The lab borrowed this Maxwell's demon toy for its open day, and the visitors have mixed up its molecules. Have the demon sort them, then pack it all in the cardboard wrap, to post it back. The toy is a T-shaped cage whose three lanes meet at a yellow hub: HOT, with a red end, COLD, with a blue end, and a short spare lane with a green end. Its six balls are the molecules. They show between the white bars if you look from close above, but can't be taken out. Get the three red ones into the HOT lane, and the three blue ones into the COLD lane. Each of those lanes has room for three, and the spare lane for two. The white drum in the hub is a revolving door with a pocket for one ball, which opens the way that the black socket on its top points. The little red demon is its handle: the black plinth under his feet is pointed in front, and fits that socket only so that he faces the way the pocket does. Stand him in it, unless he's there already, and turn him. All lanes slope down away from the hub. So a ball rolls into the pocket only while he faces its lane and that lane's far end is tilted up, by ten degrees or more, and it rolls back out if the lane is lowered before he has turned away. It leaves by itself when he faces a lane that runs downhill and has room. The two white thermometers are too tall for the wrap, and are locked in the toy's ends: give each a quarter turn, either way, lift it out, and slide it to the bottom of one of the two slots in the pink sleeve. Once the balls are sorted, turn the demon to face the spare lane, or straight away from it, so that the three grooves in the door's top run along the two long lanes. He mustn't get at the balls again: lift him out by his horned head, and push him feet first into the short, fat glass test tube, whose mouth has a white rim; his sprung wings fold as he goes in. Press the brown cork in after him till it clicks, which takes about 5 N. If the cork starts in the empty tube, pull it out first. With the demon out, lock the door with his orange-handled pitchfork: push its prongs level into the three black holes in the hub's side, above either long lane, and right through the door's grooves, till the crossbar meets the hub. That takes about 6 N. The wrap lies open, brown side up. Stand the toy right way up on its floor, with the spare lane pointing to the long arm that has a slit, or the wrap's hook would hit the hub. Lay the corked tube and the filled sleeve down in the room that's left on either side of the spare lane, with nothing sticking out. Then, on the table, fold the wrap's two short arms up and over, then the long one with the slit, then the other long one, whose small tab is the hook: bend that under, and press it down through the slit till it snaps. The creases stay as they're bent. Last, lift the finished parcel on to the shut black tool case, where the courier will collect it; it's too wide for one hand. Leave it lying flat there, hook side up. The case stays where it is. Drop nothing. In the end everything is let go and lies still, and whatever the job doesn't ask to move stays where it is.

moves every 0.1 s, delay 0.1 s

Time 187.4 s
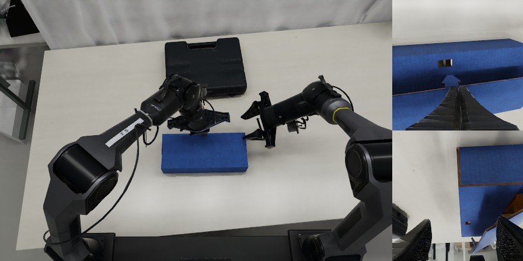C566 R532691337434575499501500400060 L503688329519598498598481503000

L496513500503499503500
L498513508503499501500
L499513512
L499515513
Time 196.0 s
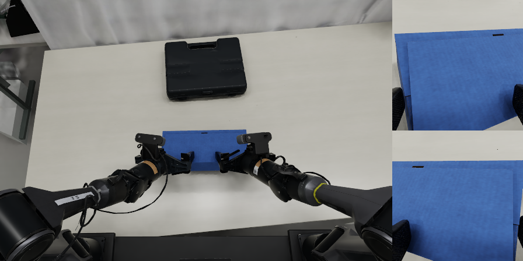C566 R523696321458571556591533525100 L483696321541570558591464478100

R478469512511495507500 L521474509509505495500
R478469512511496507500 L521474509509505495500
R478469512511496507500 L521474509509505495500
R479462522510496504500 L520466518508504496500
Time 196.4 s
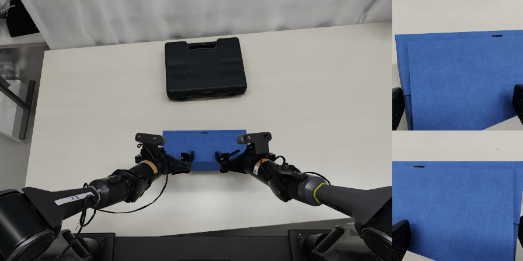C566 R523696321458571556591533525100 L483696321541570558591465478100

R481454532510498502500 L519458528508503497500
R482446542510498501500 L519451537508502498500
R483443546510498501500 L518447541508502498500
R485446546508497501500 L518448542507503498500
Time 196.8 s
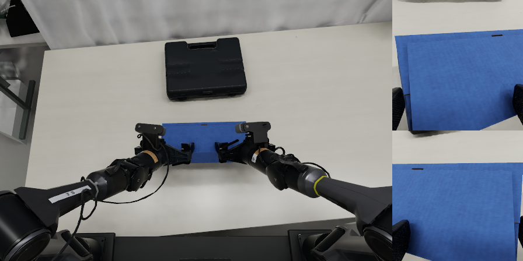C566 R523690330462573557592531523100 L483690329539571558592466480100

R486450544507496500500 L518450541506504497500
R486458544505495500500 L519456541505505498500
R486465543504494500500 L519462541504505498500
R485473542502492501500 L520469541504505498500
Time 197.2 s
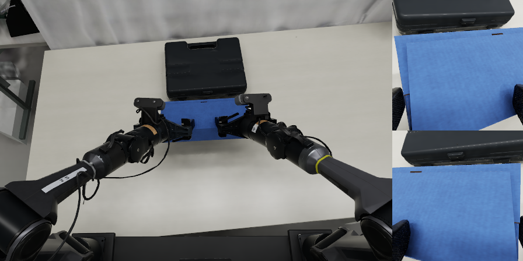C566 R523680345463572559593529523100 L483681342539571559592466480100

R483478541501492501500 L521473541503505497500
R482483539501491501500 L522477541503506496500
R480486537500491502500 L522480541502506496500
R479487535499489504500 L524481539502507495500
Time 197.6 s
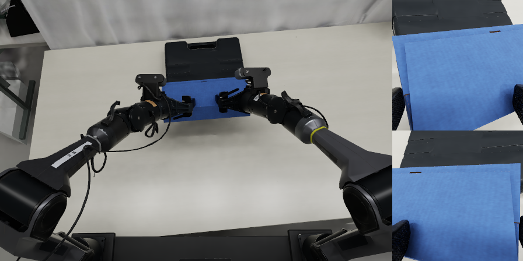C566 R524678361462572558592529525100 L484679357540571558591465480100

R477487534499487505500 L525482538502508494500
R475486532499485507500 L526481536502509493500
R473484530498484509500 L527481535502510492500
R471481528498482511500 L528480533501512491500
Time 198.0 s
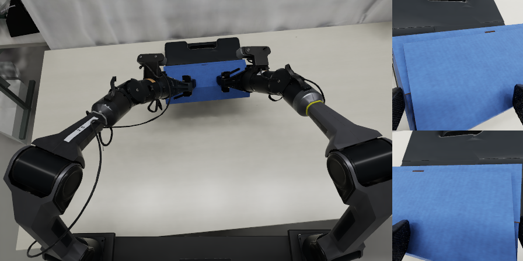C566 R525679377456571555590532530100 L485678372544569558589461478100

R470479526498480513500 L529480531501513490500
R469484517498481512500 L529485522500512491500
R468489508499482511500 L531491513500511492500
R466495496499486509500 L532499501500510495500
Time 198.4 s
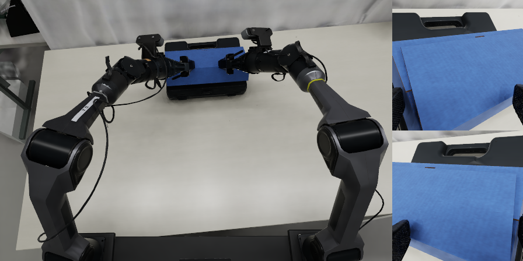C566 R526680389445568548583541538100 L484678385550565557586456474100

R465499488499488507500 L532504493500509496500
R464501484499489505500 L532502489500508497500
R464502482498490505500 L532500488500507497500
R463505480497490505500 L532504485498507497500
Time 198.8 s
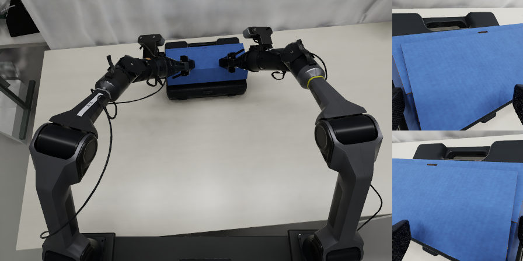C566 R526683391442566548581541541100 L484683388550565557586457474100

R463509479495490504500 L533508482497508497500
R464505480496491504500 L533504482497508497500
R464500480496491504500 L534500482498508497500
R464499480496490504500 L534499481497508497500
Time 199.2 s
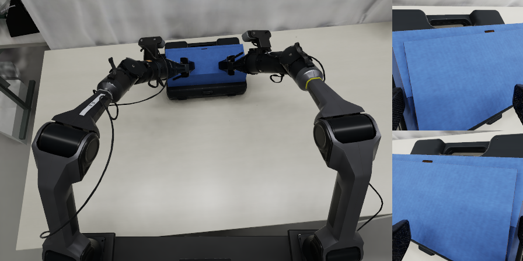C566 R525685391442566548581541541100 L484685388549566557587457474100

R464499479496490504500 L533499481497509497500
R464499479496490504500 L533499481497509496500
R464499479496490504500 L534499481497509497500
R464499479495490504500 L533499481497509497500
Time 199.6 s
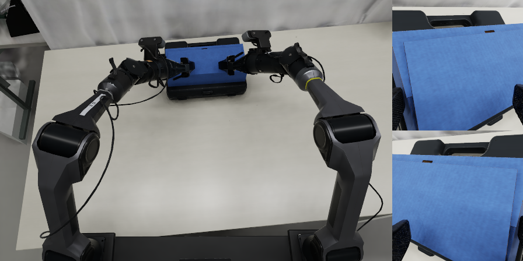C566 R525685391442566548581541541100 L484685388549565558587457474100

R464499479495490504500 L533499481497509496500
R475501484496493504500 L524502485497507497500
R485503490496496503500 L514505490497504498500
R495503496498498502500 L505506495497502499500
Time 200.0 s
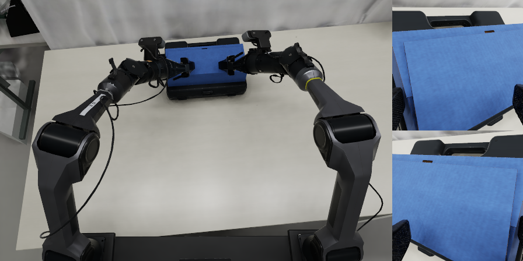C566 R525685391442566548581541541100 L484685388549565558587457474100

R504503501499501501500 L497506500498499500500
R510501501 L490504498
R516498500 L484502496
R518486493 L481492489
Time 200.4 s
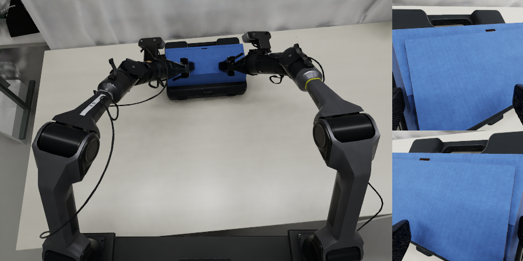C566 R527686391443566548582542540100 L483687387549566557587457475100

R520475488 L478478486
R521465476 L477466475
R523458468 L475464466
R530461455 L468469452
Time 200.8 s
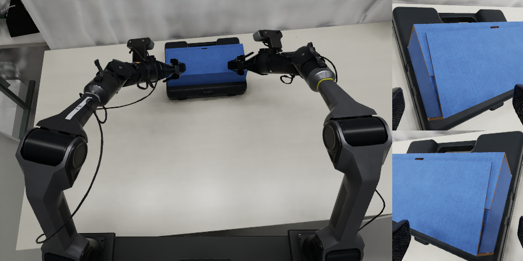C566 R534679386443566548582543538100 L475678381548566557587456477100

R536467446 L462475443
R533474448 L465480446
R527477455 L471483454
R514482472 L485489472
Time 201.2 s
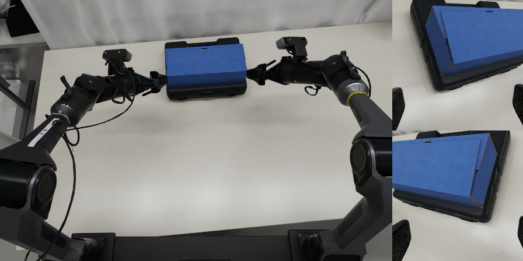C566 R546672371443567548582542538100 L463671364547566558588458477100

R504487485 L495494486
R498490493 L501497494
R497491495 L502497496
R497491495 L502497496
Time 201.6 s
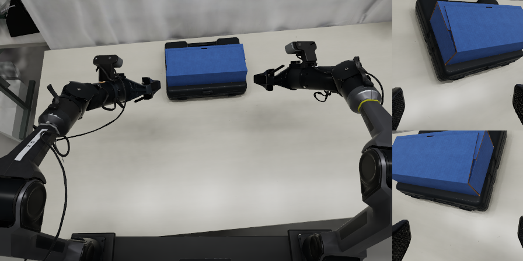C566 R548671368443567548582542539100 L461670362548566558588458476100

R497491496 L502497496
R498492497 L501498497
R499495498
R500497500
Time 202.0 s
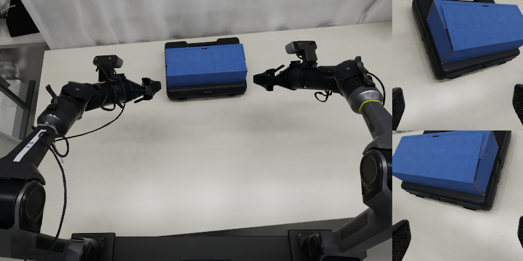C566 R547669367441566547581543540100 L462669361549566557587457475100

hold
hold
hold
hold
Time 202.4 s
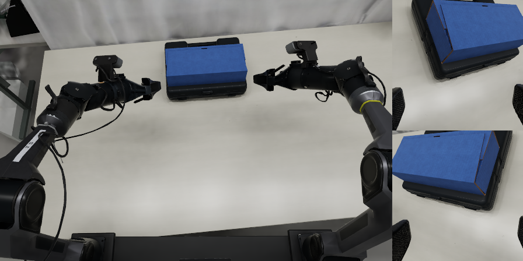C566 R547669367441566547581543540100 L462669361549566557587456475100

hold
hold
hold
hold
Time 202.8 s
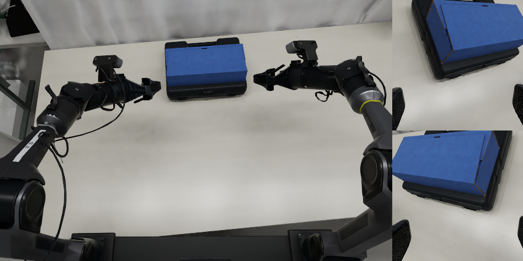C566 R547668367441566548581543540100 L462669361549566557587456475100

hold
hold
hold
hold
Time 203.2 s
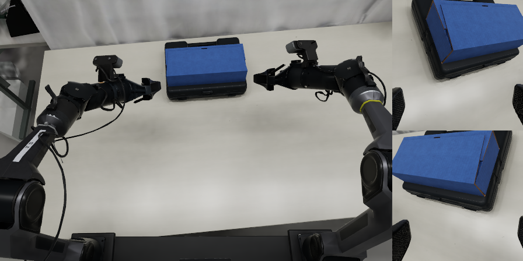C566 R547668367441566548581543540100 L462669361549566557587456475100

done
